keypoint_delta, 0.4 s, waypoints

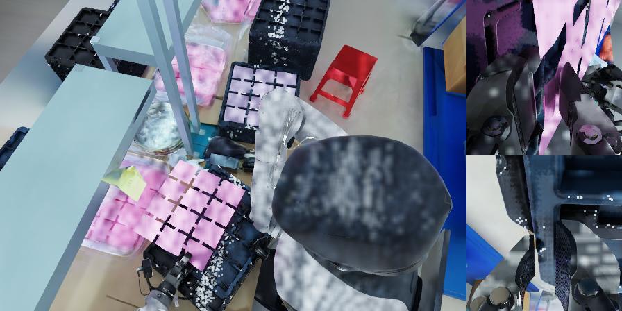R 153 1039 233, 20 97 13, -79 8 60, 12. L -156 1005 114, 40 41 82, 15 -91 39, 9. Camera 1146, 0 89 45, 100 0 0

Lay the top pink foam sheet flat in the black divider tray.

R500500500491501507510499493 L540503495519508484520491492
